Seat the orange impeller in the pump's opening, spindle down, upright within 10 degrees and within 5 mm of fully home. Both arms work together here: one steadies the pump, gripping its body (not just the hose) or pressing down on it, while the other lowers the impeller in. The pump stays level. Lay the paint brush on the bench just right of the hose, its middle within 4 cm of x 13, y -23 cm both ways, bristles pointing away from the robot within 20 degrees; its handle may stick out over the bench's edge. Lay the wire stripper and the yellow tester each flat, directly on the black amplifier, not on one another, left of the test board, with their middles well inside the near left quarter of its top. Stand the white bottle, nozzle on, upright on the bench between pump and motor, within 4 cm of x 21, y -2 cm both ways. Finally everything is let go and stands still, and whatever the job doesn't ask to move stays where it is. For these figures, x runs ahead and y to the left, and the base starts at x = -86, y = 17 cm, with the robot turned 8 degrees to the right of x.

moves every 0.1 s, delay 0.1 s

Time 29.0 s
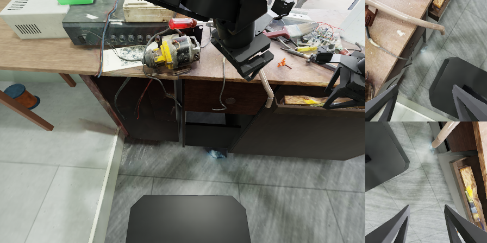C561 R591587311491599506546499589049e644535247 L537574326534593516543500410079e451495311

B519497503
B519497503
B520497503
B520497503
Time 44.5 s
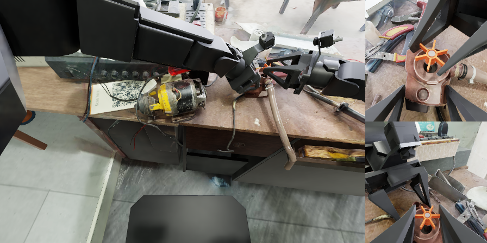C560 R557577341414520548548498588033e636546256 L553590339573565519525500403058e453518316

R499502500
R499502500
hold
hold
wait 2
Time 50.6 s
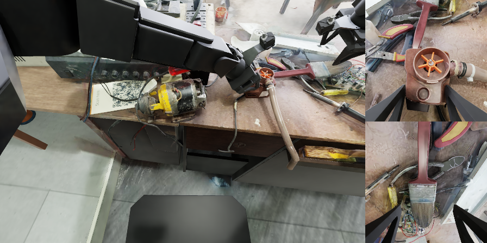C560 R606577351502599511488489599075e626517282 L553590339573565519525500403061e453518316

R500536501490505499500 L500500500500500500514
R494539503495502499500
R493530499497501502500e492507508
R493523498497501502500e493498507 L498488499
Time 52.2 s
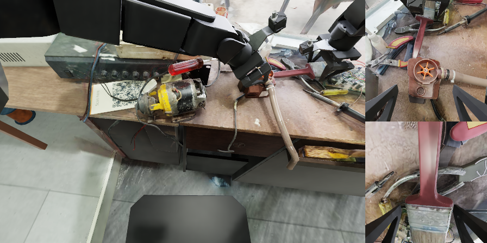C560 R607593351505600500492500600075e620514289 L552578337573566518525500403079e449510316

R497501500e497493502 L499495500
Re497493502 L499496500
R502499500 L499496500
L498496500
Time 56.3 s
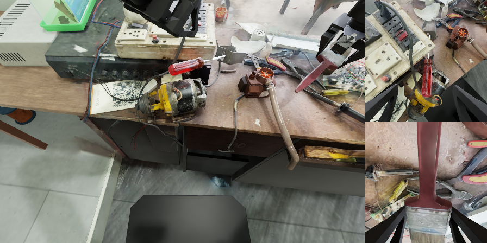C560 R600576343502600502432500573057e621491284 L496542329542579544574499432079e406482293

R500503490499493500490 L472503499500495501500
R501501491499493500490e510507492 L475505499501496501500
R499502491500491501490e511509491 L471508497501496501500
R492507487499490504490 L460508498501493500500
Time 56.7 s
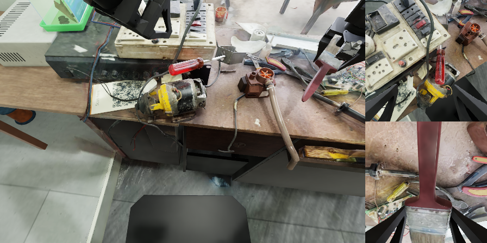C560 R599577340502600501422501562057e622492282 L484543328538579547578499438079e397483285

R496508487498493501490 L473506499501495500500
R498508488498493500490 L476506498501496500500
R497509488499491500490e509511494 L471506498502496500500
R498509485499490500490e511513492 L460508498501493500500
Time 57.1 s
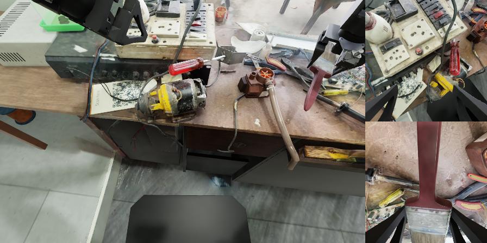C560 R595579337501600500414501551057e623493281 L472545328535578551583499444079e388485277

R495510487498494503490 L472507499501494500500
R496508489498493501490 L476507498501496500500
R495507490499490501490 L471507497501496501500
R495510485498489500490e508510494 L459508498500492500500
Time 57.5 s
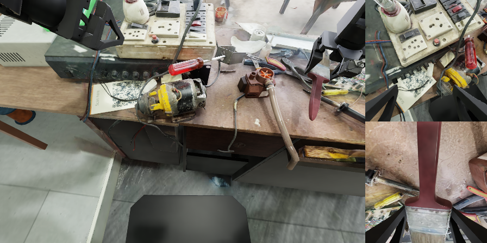C560 R592582333500600499407500537057e625496279 L458547328531577556587500451079e380489267

R499508487499494500490e509513493 L473506499501494500500
R495509487498494503490 L474506500501495500500
R493507488499491502490 L469507499501495500500
R495508488500490500490 L458508500501491499500
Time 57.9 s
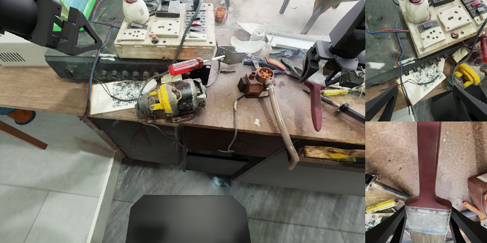C560 R590584330500600498403501525057e627498279 L449548327529576559590500456079e374492258

R499508488498493500490 L469507501501493500500
R500509488498494500490e508513494 L470506503501494501500
R499510489499492500490e509515494 L466506502501494501500
R494513485498493503490 L459507502501491499500
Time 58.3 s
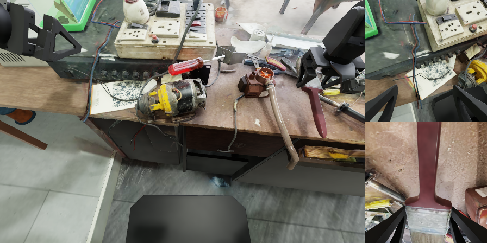C560 R588586327502600497401502512057e627499279 L438550326525574562593500462079e370497247

R497508490499494501490 L466507503500492500500
R498512492500496501490 L482504504500496501500
R499517492499497500490 L493502504
R501519489497497500490 L495502503
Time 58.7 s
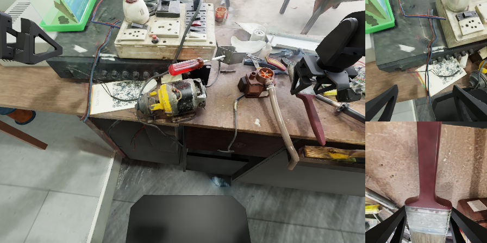C560 R584589325500600498400500502057e628502278 L429551326522574564595499469079e367500240

R500516492e504516499 L495502503
R501511495499499500490e504515497 L495502503
R498509496 L497501502e499505500
R502506500 L498501501e499505500
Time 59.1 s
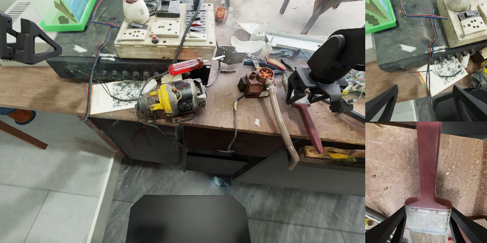C560 R584595322501600494400501498057e628506279 L428551326521574564595500469079e367500240

R503507501 L499502500
R503509499
R503509501
R503506501
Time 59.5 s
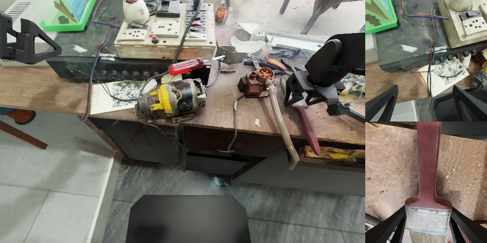C560 R583597321500600495400500498057e628508279 L427552327521574564595500469079e367501240

R503503501
R504501503
R503501503
R503501503
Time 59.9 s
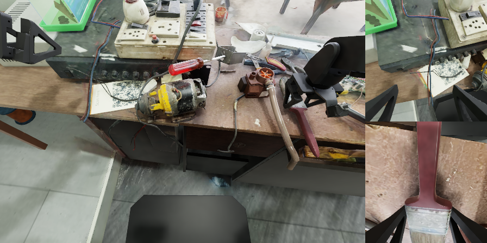C560 R583598320500600494400500498057e628508279 L427552327521574564595500469079e367501240

R503501503
R503501503
R503500502
R503500501
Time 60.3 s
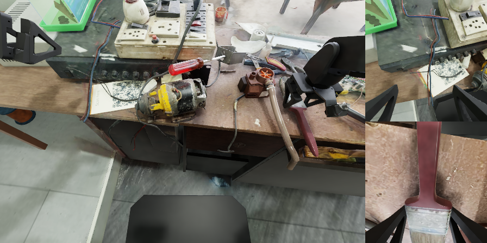C560 R583598321500600495400500498057e628509279 L427552327521574564595500469079e367501240

hold
hold
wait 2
R501500500500500499514
R501500500500500499509
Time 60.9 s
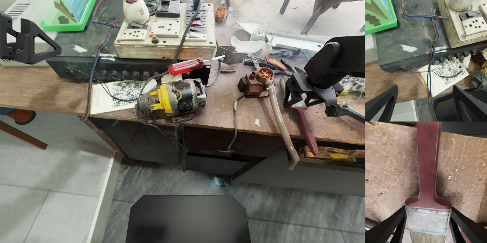C560 R584598321501600495400500499060e628509279 L427552327521574564595500469079e367501240

R499500499500500500506
hold
hold
hold
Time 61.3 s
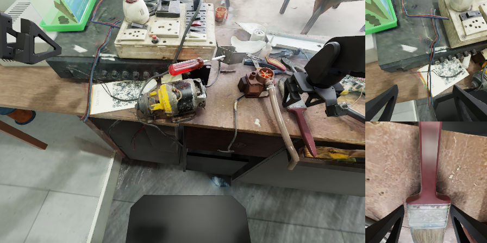C560 R584598322501600496400501499066e628508279 L427552327521574564595500469079e367501240

R499481499
R500463499
R503457505502504502500
R506464504502508503500
R511479502499513503500
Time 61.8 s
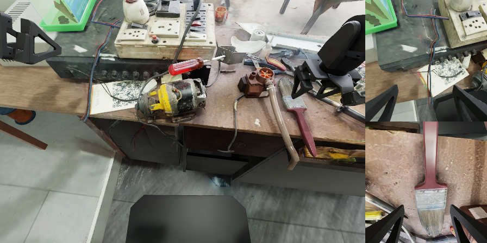C560 R586588322500600494400500504066e630504276 L427552327521574564595500469079e367501240

R515485504499516504500
R518488507499517504500
R523489508499520503500
R523490508499520503500
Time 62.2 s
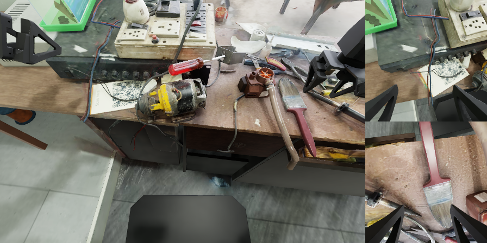C560 R591584321493599490404496526066e633503271 L427552327521574564595500469079e367501240

R521491508500519504500
R522491507499520504500
R523493505498520504500
R522495506498520504500
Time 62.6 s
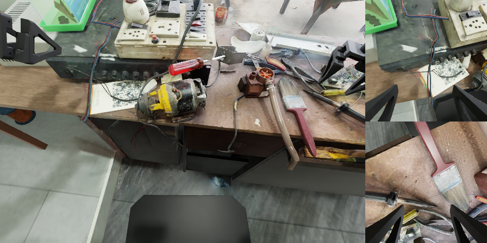C560 R599580323485598491415492551066e636503267 L427552327521574564595500469079e367501240

R521495506498520504500
R520497507498519505500
R518499508498519507500
R519502509497519507500
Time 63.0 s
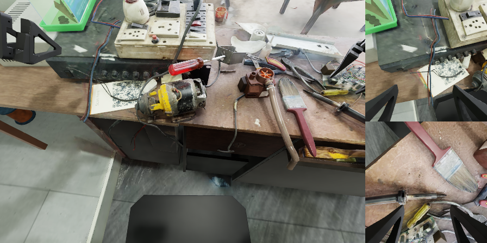C560 R606579325475597492432488572066e637505264 L427552327521574564595500469079e367501240

R519503510497519507500
R518503510497519507500
R517502510497519507500
R517502510497519507500
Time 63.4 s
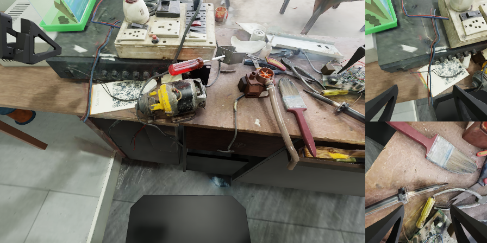C560 R611580327463593495453486587066e638507263 L427552327521574564595500469079e367501240

R516502511497519507500
R515503510497517507500
R512502510498514506500
R509502508499511504500
